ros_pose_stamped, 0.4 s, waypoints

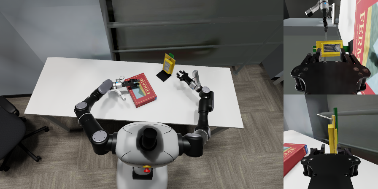R 620 -272 170, 74 68 -6, 67 -74 -8, 29. L 531 65 150, 23 -97 -3, -2 3 -100, 40. Camera -146 41 1258, 46 -1 -89, 3 -100 2
right_pose: {position: {x: 0.6205, y: -0.2722, z: 0.1701}, orientation: {x: -0.688, y: -0.236, z: -0.628, w: 0.275}}
right_gripper: {position: 0.0290}
left_pose: {position: {x: 0.5310, y: 0.0651, z: 0.1497}, orientation: {x: -0.085, y: 0.714, z: -0.691, w: 0.076}}
left_gripper: {position: 0.0396}

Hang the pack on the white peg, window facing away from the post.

right_pose: {position: {x: 0.6192, y: -0.2723, z: 0.1674}, orientation: {x: -0.691, y: -0.231, z: -0.627, w: 0.276}}
right_gripper: {position: 0.0301}
left_pose: {position: {x: 0.5307, y: 0.0650, z: 0.1491}, orientation: {x: -0.084, y: 0.715, z: -0.690, w: 0.077}}
left_gripper: {position: 0.0397}
